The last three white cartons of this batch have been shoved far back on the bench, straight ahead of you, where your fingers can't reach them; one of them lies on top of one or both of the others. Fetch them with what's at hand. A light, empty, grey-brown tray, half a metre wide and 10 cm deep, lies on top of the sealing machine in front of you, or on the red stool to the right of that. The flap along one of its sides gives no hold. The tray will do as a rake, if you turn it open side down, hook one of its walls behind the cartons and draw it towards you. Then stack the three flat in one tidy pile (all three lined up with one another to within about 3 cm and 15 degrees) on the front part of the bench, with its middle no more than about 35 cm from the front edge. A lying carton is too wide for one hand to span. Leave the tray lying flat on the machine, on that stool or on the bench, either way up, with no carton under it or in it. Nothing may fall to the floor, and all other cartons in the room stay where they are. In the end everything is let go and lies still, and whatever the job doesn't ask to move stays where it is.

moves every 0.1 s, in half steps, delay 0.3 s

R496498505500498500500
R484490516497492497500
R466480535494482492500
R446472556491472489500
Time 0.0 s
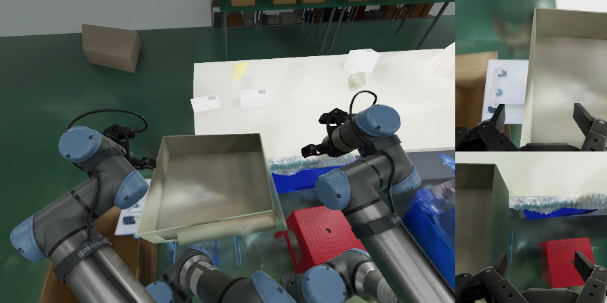C548 R575643377495589546600501509088 L417643362496588547599499512087

R428470574490462486500
R411470589486456483500
R390476602485450483500
R373486615483444482500
R359500621483438482500
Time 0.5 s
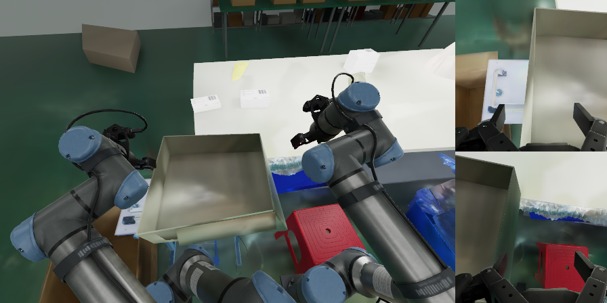C548 R564638388493592539596495528088 L417643362496588547599499512087

R346518623483436482500
R336536620480434483500
R332554614480434483500
R328570605481434486500
R331586591483436488500
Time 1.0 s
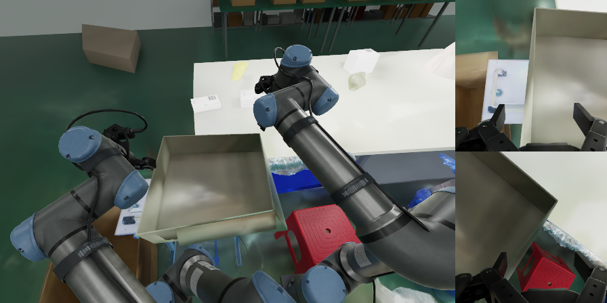C548 R533637415492597523571489569088 L417643362496588547599499512087

R339596577482440490500
R352602564482444490500
R367602548483450493500
R386596535485456495500
R407584523489464496500
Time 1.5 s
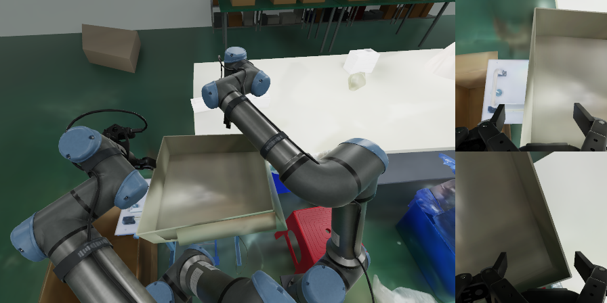C548 R495655437496600505527497596088 L417643362496588547599499512087

R432564516492474498500
R458540508496484499500
R482518503498494499500
R494506500
hold
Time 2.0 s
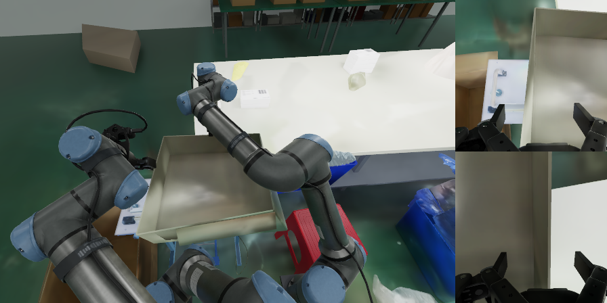C548 R473674444499600495498505600088 L417643362496588547599499512087

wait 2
R499536504
R503604509
R508630509
R509580505
R504518501
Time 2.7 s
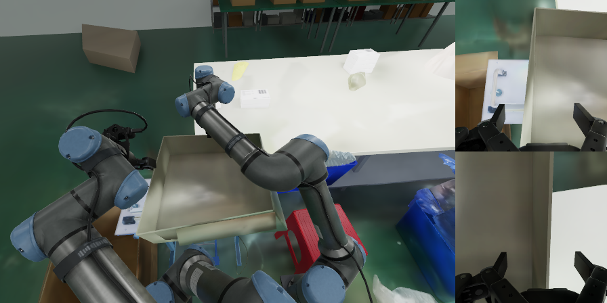C548 R471679444500600494496506600088 L417643362496588547599499512087

R502494501
R502494501
hold
hold
hold
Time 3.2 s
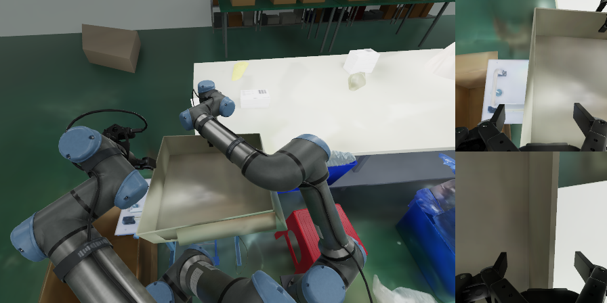C548 R472693445500600494496506600088 L417643362496588547599499512087

R500500500500500500460
R500500500500500500460
R500500500500500500460
R500500500500500500460
R500500500500500500460
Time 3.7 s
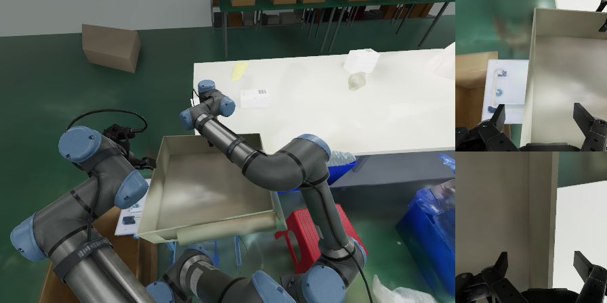C548 R472693445500600494496506600079 L417643362496588547599499512087

R500500500500500500460
R500500500500500500470
R500500500500500500485
R500500500501500498485
R500500500501500498485
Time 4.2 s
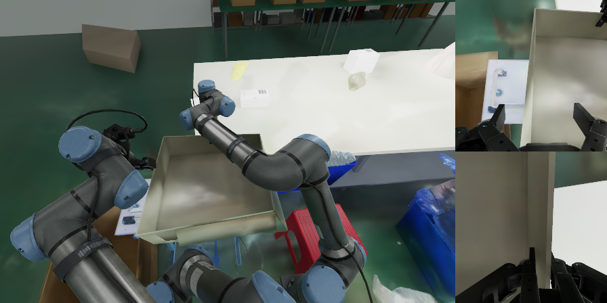C548 R472692445500600494496506600016 L417643362496588547599499512087

hold
hold
hold
hold
hold
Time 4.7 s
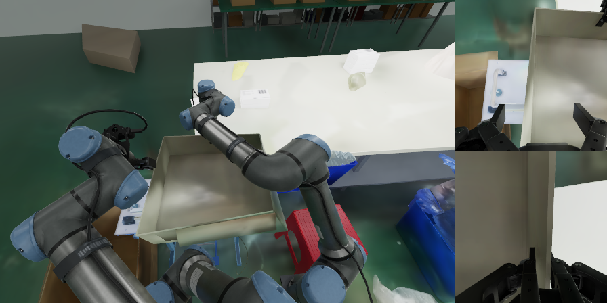C548 R472692445500600494496506600016 L417643362496588547599499512087

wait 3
R502484501
R504466501
R515432505496500501490
R529410507491500501486
R547396511487500500488
R558398510485500500492
R547396485496508501492
R529394461508518501491
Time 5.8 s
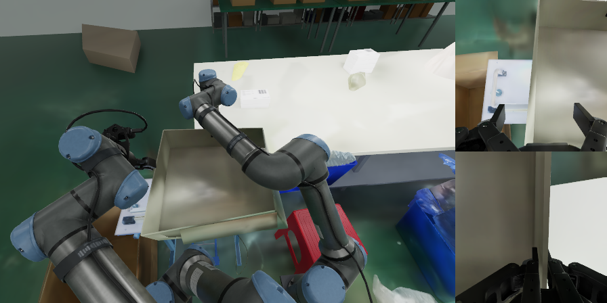C548 R476679446501600491496509600009 L417643362496588547599499512087

R519388441519522500491
R518382443521522500491
R521384441520520498491
R521384441520520498491
R525386441521518494491
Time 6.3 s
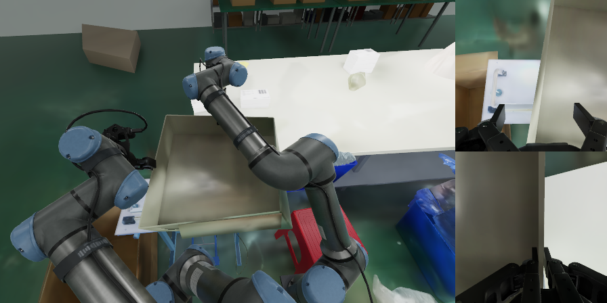C548 R485655440501600494506506600010 L417643362496588547599499512087

R525386441523518495491
R527386441523518493491
R527386441525520493491
R531386443530520493491
R533386441532520491491
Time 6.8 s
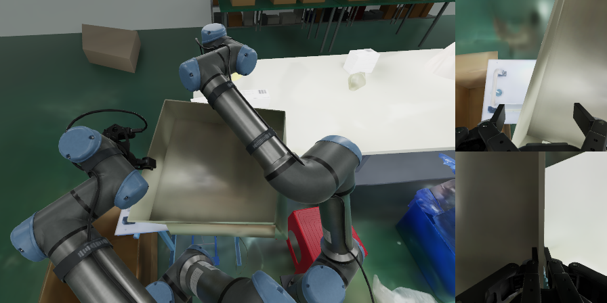C548 R490630427505599510521489597010 L417643362496588547599499512087

R536390444535520490491
R537394449535522490491
R539400456537522491491
R540406460537522491491
R541416469537520489491
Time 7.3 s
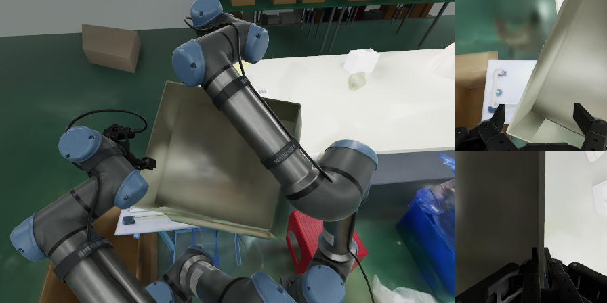C548 R497605415517593533534464587010 L417643362496588547599499512087

R544422474535520488491
R545432485536518486491
R544436493536518486491
R540442506536514484491
R537444516537510482491
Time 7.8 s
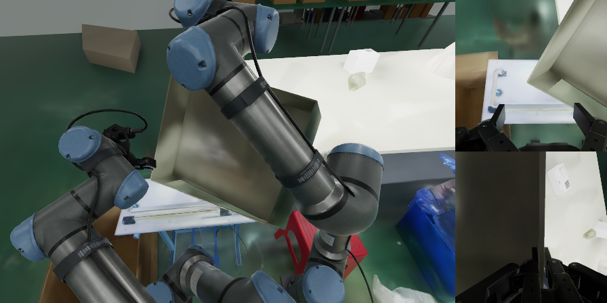C548 R506585408533578554542437566010 L417643362496588547599499512087

R532446531538506480491
R531446541538504480492
R528446551538500480492
R528448557538498479492
R529446562538498479492
